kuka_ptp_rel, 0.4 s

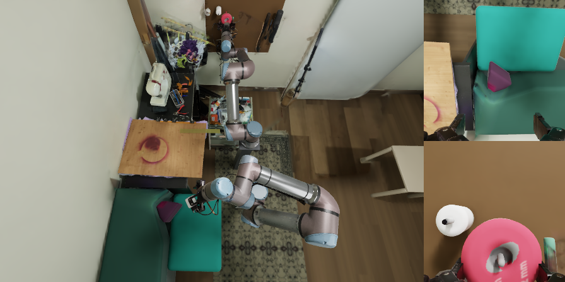R joints 5 -29 56 -207 -96 -179, 197 -1183 297, -1 -100 -1, -100 1 0, 85. L joints 73 -125 112 -101 -80 -15, 374 281 404, 44 4 -90, -3 100 3, 87. Camera 284 394 1450, 1 -38 -93, -100 -2 0

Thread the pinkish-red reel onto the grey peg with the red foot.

R: PTP_REL {A1 -0.01, A2 0.53, A3 -1.11, A4 0.58, A5 0.01, A6 0.00}
R: GRIP(45.6)
L: GRIP(87.6)
